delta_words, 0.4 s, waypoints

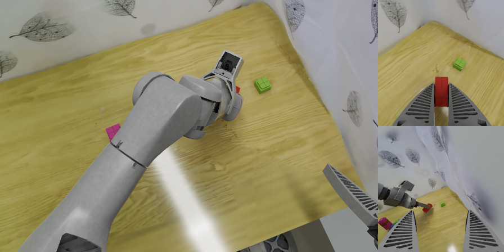R 299 611 154, -29 39 87, 93 32 16, 119. L 97 779 382, 27 84 47, 88 -2 -48, 31. Camera 831, 0 93 36, 100 0 0

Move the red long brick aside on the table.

L left 100 up 9 away 32 tipaway 1 cw 18 tipleft 1 close 31
